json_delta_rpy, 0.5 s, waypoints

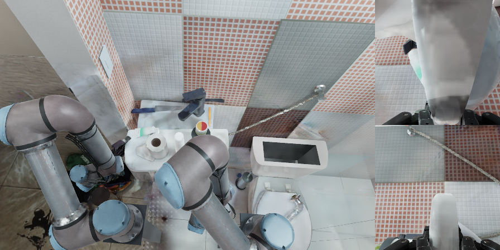R 302 -85 -1, 97 -22 7, 7 0 -100, 37. L 402 361 6, 82 -57 7, 8 -1 -100, 36. Camera -85 19 1069, 49 3 -87, 8 -100 0

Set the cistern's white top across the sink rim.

{"right": {"position": {"x": -0.2, "y": -1.2, "z": -5.3}, "rotation": {"roll": -0.3, "pitch": 0.2, "yaw": -0.1}, "grip": 0.00}, "left": {"position": {"x": -0.5, "y": -0.1, "z": -1.5}, "rotation": {"roll": 0.0, "pitch": 0.1, "yaw": 0.0}, "grip": 0.00}}
